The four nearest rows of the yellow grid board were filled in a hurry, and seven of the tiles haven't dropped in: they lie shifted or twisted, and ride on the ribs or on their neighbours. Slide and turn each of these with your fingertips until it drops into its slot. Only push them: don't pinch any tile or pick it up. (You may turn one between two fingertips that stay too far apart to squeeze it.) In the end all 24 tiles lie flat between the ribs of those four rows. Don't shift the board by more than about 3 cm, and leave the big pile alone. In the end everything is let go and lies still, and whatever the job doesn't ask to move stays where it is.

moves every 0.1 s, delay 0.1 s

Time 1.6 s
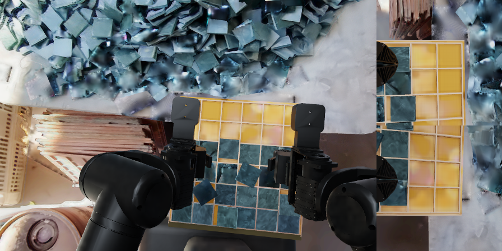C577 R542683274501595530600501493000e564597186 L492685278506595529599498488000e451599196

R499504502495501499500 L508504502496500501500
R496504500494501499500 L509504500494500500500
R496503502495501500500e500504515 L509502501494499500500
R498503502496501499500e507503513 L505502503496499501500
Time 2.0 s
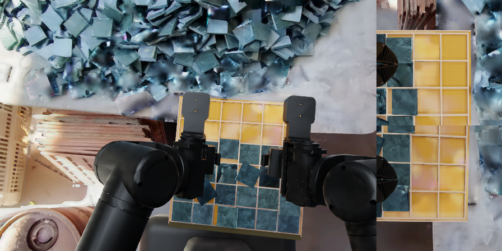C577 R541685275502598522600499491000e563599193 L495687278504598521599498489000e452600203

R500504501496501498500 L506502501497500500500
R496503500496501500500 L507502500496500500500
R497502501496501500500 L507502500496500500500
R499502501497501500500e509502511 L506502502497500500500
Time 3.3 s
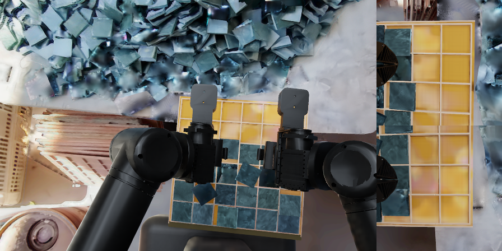C577 R540689275503599516599498489000e567600199 L499690278504599515599497490000e450601211

R501511500e517500508 L499508501e486501511
R502506501e520499508 L499508502e483500513
R506504500 L497509502
R505501499 L499506501
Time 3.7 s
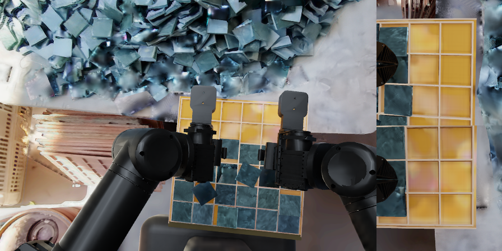C577 R541692275504599516599498490000e573599202 L498693279504599515599497490000e446601214

R509500499 L498504500
R512500499e521497503 L491502501e481499509
R512500498e523496503 L487501502e476498510
R514500499 L482501503
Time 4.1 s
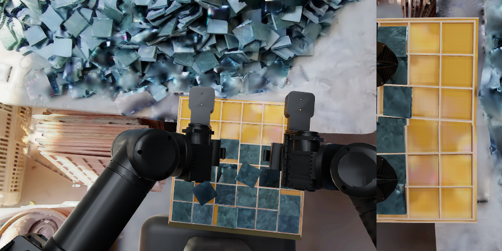C577 R546692275503599516599498490000e577599202 L495694279504599515599497490000e443601216

R510500498 L488500501
R508500499 L492500500
R503492497 L494492497e486498502
R502484496e511497496 L496484495e485498500
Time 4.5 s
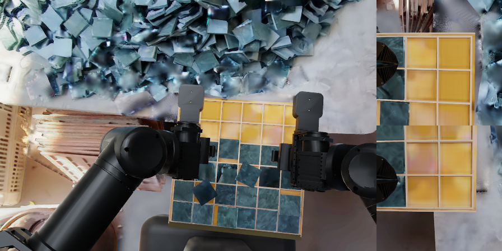C577 R548691274504599515599498490000e581598202 L492693279504599515599497490000e438601218

R501488497e510497498 L498489500
R501497499 L501496499
R498500499 L500500498
L500500498
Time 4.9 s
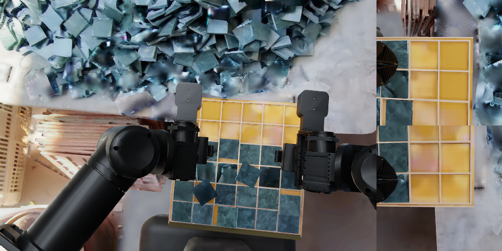C577 R549688274504599516599498490000e583597200 L491690280504599516599497490000e436600218

L500501498
L500501498
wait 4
R499503484 L508500503
R499505470 L517499507
R500507461 L523497512
R500507463 L522497514
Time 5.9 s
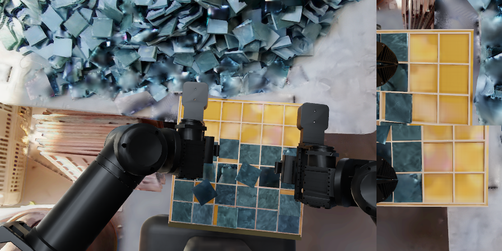C577 R549690265503599516599498489000e585595194 L497690281504599515599497490000e439601220

R500507463 L521498514e510499521
R500506463 L521498514e508498523
R499506463 L520498515
R499506463 L522497514
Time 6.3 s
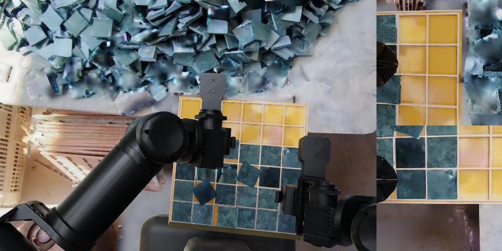C577 R549693251504599516599498489000e588591184 L505690285504599515599497490000e444600227

R499506463 L522497514
R500506465 L520498514e510496521
R500506467 L519497513e508495522
R500504479 L510498510
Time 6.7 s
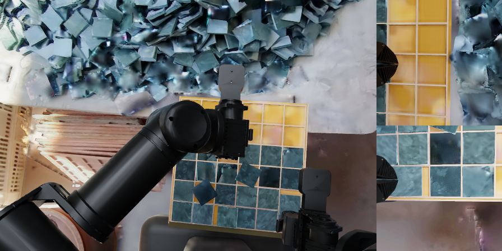C577 R549695236503599515599498490000e589587176 L514689289504599515599497490000e449599233

R500505493 L504503506
R501508503 L501508503
R501507505 L500506503e496497511
R500504505 L501502502e493497511
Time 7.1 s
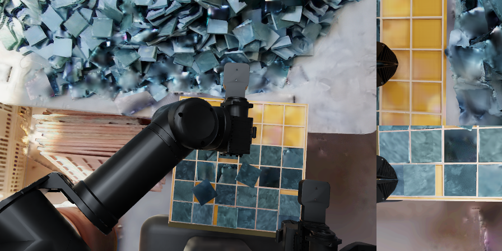C577 R549698235503599515599498490000e589587175 L515692289505599514599497490000e449599236

R501501509 L498501499
R501499512 L499501494
R502497515 L500501490
R503498515 L499501490
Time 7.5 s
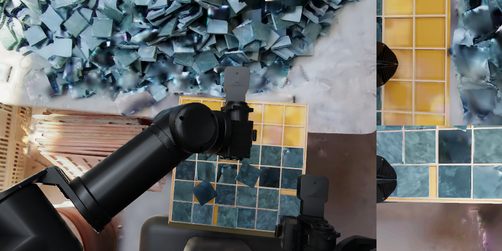C577 R549697239503599515600499490000e589588177 L514692286504599515599497490000e447598237

R502498512 L499500494e492499503
R501491506 L499492497e489498505
R501484502 L499484499
R501488501 L502487501
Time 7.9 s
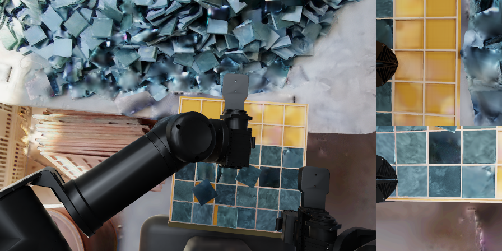C577 R549694241503599515599499490000e589588178 L514689284504599515599498490000e445598236

R502496501 L502495500
hold
L500499502
L500499502
L500499502
hold
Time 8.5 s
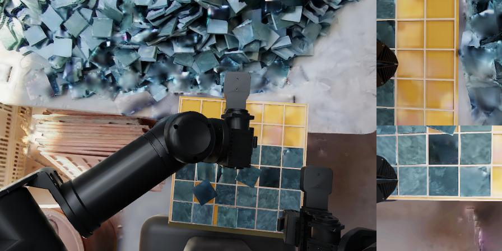C577 R549693241503599516599498490000e590588178 L514689284504599515599497490000e443599234

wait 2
R499500500499495500500 L494503487499493499540
R498500499498490501500 L488507474498486498540
R497499502499492501500 L490508474498490498540
R497499502499492502500 L490507475498490498533
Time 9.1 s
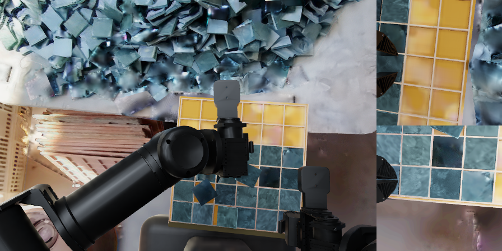C577 R549693240502599514600498499000e592588180 L511691277504599514600496502036e440600228

R495499500499489503500 L488507474498486497521
R498499502500492501500 L489508476498490499512e487500482
R497500501499492501500 L490508476498490498505e487499483
R495500500498489502500 L489507473498487497500
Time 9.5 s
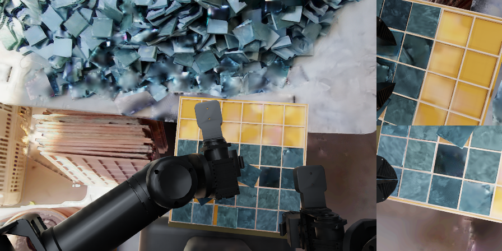C577 R548693239497599511599501511000e596588183 L507693270505599513598492519057e436600219

R498500502499492501500 L490507474498491498500
R498500502499492501500 L491507476498491498500
R497500500499490502500 L490506479499488498500
R499500502499492501500 L489507476498490499500
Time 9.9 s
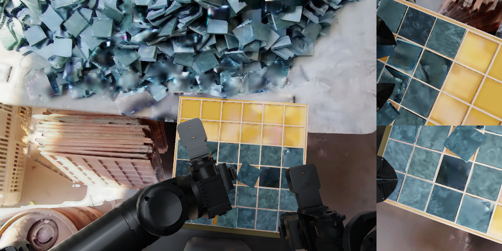C577 R547693239494599509597504524000e598588187 L502695260507599511593490534057e433600211

R498500500499491501500 L492505479498490498500
R496499500499491502500 L492504485498488498500
R499500500499492501500 L493505485498489498500
R498500502500495501500 L497503491499494499500
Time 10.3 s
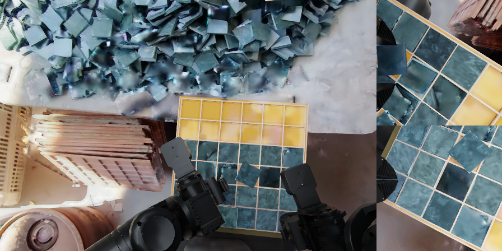C577 R546693238491599506593506535000e601588192 L499697253507599510587489548057e431599204

R498500501499492501500 L500504496500501500500e497500504
R497500500498488502500 L501505501501504501500e497501511
R497499502498487502500 L500506502502508502500
R498499500498487502500 L501504502502510502500
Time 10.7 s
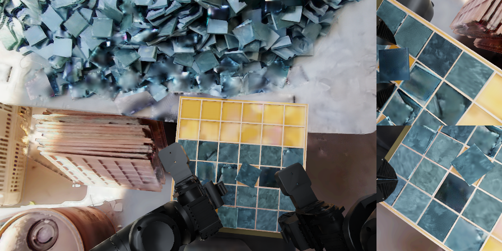C577 R545693238488599501587510548000e603587197 L499699252507599510589489544057e430598205

R497500500498486502500 L500503501503514503500
R498500500498486502500 L499501502504516504500
R497500501499486502500 L499500501504517504500
R498500500499486501500 L498500502503517503500
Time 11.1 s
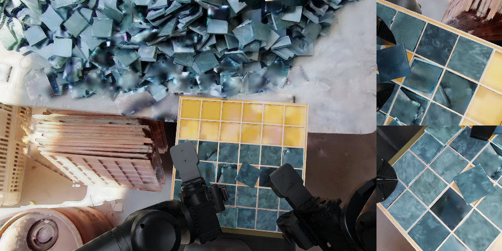C577 R545693237485599496576514563000e606587205 L499700252505599513597492523057e429599210

R496499500498486502500 L499500504503517503500
R497499500498487502500 L500499506504517503500
R499499501498487502500 L502499505503517503500
R498500500498486502500 L502499504501517503500
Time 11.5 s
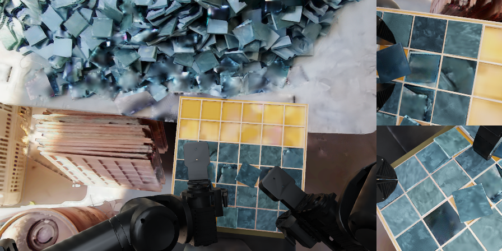C577 R543693236484598489563519576000e607586212 L499700253504599515600496499057e427598215

R500500502499491501500 L501500504501510501500
L499500503501503500500
hold
hold
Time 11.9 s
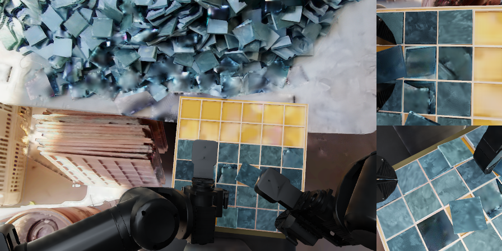C577 R543693236483598487556520580000e608585216 L499699254505599516599497491057e426598219

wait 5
L501500501500507501500
L502500501500514503500
L501500502501517503500
L501501501501517502500
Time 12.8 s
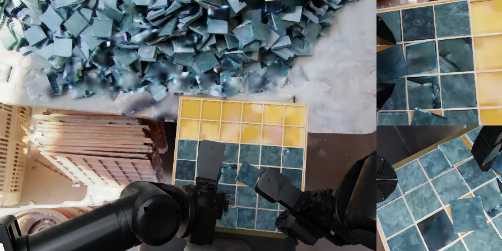C577 R543693236484598487556520580000e608585216 L500699254504599515597500475058e426598221

L498501501500503500500
L494500502500489499500
L490501499499483498500
L490501496498484497500
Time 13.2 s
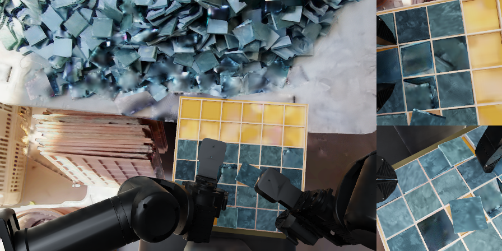C577 R543693236484598487556520580000e608585216 L497699255504599516599498484058e425597221

L493501497499490498500
L497493496499496500500
L499485496
L500489497
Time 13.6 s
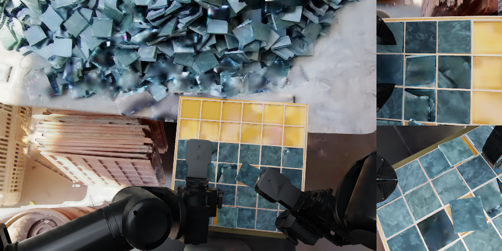C577 R543693236484598487556520580000e608585216 L496697254504599516600498490058e423597218

L500497497
L500500497
L500500498
L500501498
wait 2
R489502500 L489492505500500499536
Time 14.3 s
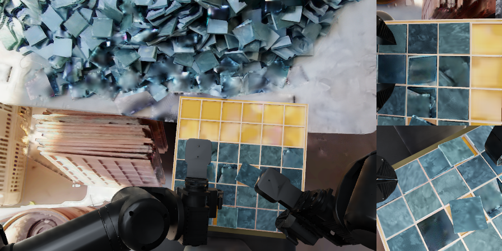C577 R543693236484598487556520580000e607586217 L496696254504599516600498490058e421596218

R478505500 L479483511500500499536
R473505501 L475480516501500500529
R476505500 L478479516501500500512
R476505501 L476478517
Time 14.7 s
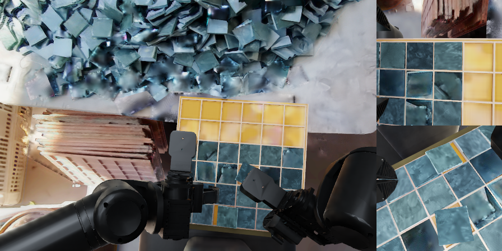C577 R534695237484598487556520580000e601589217 L487689257504599515599497490094e413592219

R476505501 L477479518
R480505501 L477479517
R483504500 L476478517
R486503500 L476479518
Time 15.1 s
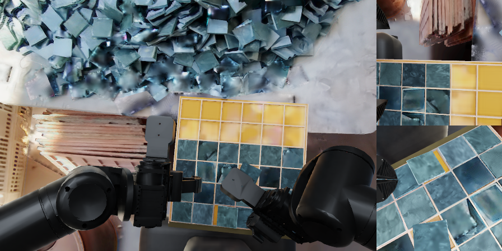C577 R526696237483598487556520580000e594593218 L477681263505599515599497491094e404587221

R492504500 L476479518
R498506501e498500508 L475478517
R499506501e500499509 L477479517
R500504502 L477479517
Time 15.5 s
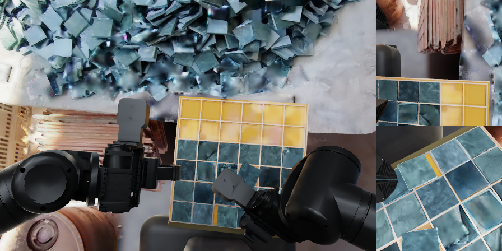C577 R524699237484598487556520580000e591594220 L466672269504599515600497491094e395578223

R499502500 L476478517
R497501500 L476479518
R494500500 L477479518
R492500501 L477479517e486481502
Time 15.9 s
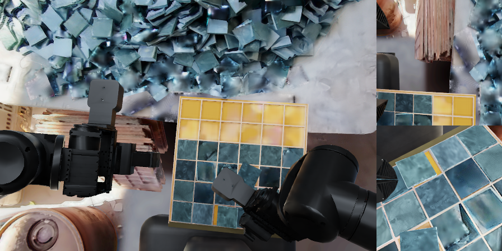C577 R522699237484598487556520580000e590594221 L456664275504599515599497490094e389571225

R491500501 L478480516
R495500501 L486488509
R494500501 L489491507
R493500502 L490490506
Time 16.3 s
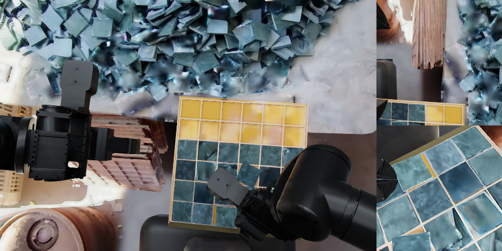C577 R521699237484598487556520580000e589595222 L451659278505599515600497491094e385565226

R492499502e496500507 L489490509
R494499502e497500507 L491491508
R497500501 L495494505
R497497499 L498497503
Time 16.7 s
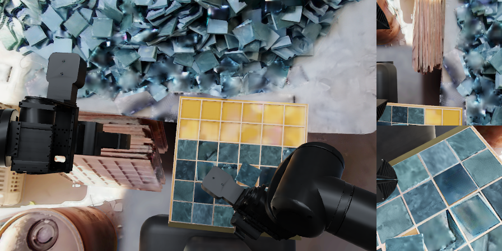C577 R518699238484598487556520580000e587595223 L447656280504599515600497491094e383562226

R498494499 L501499502
R497493499 L501499502
R497493498 L500499502
R498493497
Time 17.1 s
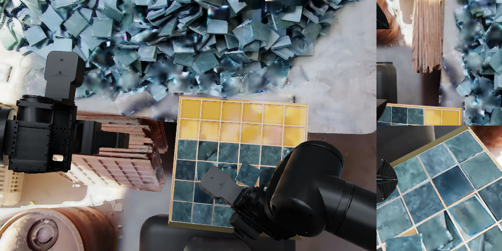C577 R518697238484598487556520580000e588595223 L447656280504599515600497491094e383562226

R498493498
R499496498e503498505
R499498498e503498506
hold
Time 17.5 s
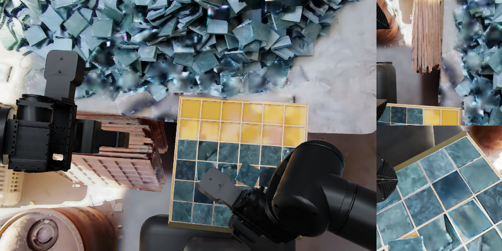C577 R517695237483598487556520580000e588594223 L447656280504599516600497490094e383562227

hold
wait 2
R505500515504498497540
R510499529508495494540
R509498535509495494540
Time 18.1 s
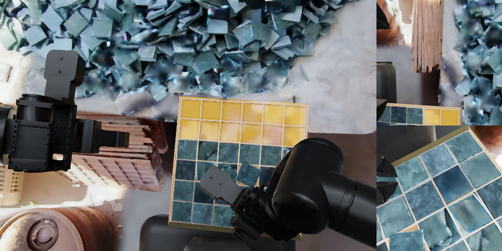C577 R520695244489599493554511584031e587594227 L447656280504599516599497490094e383562227

R508499534509495494533
R510499535510495494521
R509498533509495494512
R510499531510494492505e494496517
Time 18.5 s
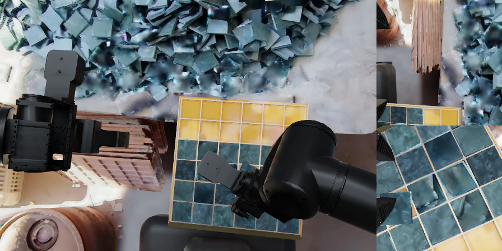C577 R524695256497600504549498587056e586593232 L447656280504599516600497490094e383562227

R508499529512493492500e492497516
R504499517508495495500
R500503505502495498500
R499506501500492499500
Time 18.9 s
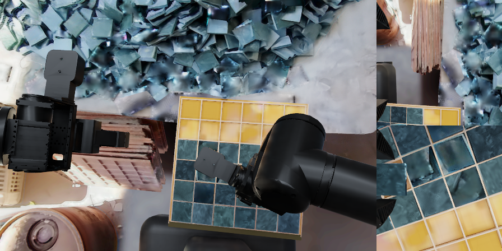C577 R526695264504599515541485590057e584592237 L447656280504599516600497490094e383562227

R500505502500488498500
R500503501500486497500e497490523
R499501502500484497500e496488527
R500500503499481497500
